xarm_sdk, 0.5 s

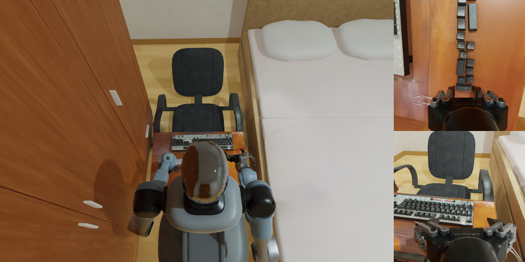R 410 -205 140, 79 13 -60, 15 -99 -2, 104. L 328 229 15, 16 13 -98, -98 -6 -17, 39. Camera -166 15 1526, 46 1 -89, -1 -100 -1
right.set_servo_cartesian([409.5, -205.0, 139.6, -177.8, -53.1, 7.0])
right.set_gripper_position(850)
left.set_servo_cartesian([327.8, 228.6, 15.0, -170.1, 6.7, -85.2])
left.set_gripper_position(318)

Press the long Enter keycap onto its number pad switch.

left.set_servo_cartesian([328.6, 228.3, 30.7, -168.4, 6.3, -85.1])
left.set_gripper_position(238)
